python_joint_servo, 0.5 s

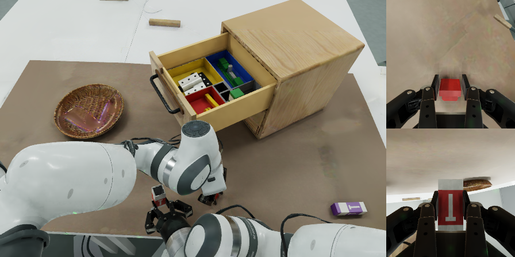R joints 48 -8 20 -148 -109 150 -35, 251 107 109, 72 46 -52, -47 88 13, 32. L joints -43 6 -11 -133 -22 142 86, 309 -65 23, -12 -21 -97, -86 51 0, 39. Camera -2 -3 862, 57 3 -82, 5 -100 0
right.servo_j([0.834, -0.148, 0.352, -2.583, -1.899, 2.618, -0.616])
right.gripper.move(0.032)
left.servo_j([-0.750, 0.111, -0.189, -2.314, -0.391, 2.470, 1.500])
left.gripper.move(0.039)

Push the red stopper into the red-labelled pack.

right.gripper.move(0.021)
left.servo_j([-0.748, 0.115, -0.190, -2.308, -0.399, 2.470, 1.499])
left.gripper.move(0.040)
